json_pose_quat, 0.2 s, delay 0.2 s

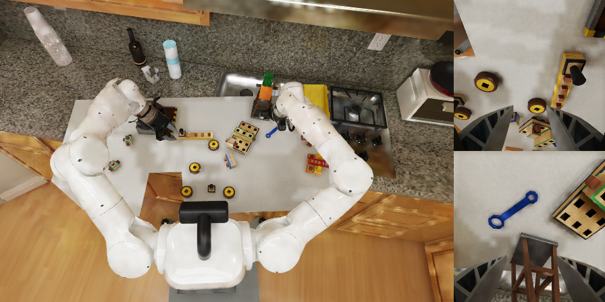R 571 -283 156, 41 3 -91, -11 99 -2, 56. L 481 141 146, -2 -50 -87, 100 1 -3, 36. Camera -117 -39 1085, 48 -3 -88, -3 -100 2
{"right": {"position": [0.571, -0.283, 0.156], "rotation": [0.210, -0.054, 0.976, 0.003], "gripper": 0.056}, "left": {"position": [0.481, 0.141, 0.146], "rotation": [0.173, 0.677, 0.689, -0.193], "gripper": 0.036}}

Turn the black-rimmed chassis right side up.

{"right": {"position": [0.552, -0.254, 0.147], "rotation": [0.168, -0.204, 0.965, 0.008], "gripper": 0.057}, "left": {"gripper": 0.037}}
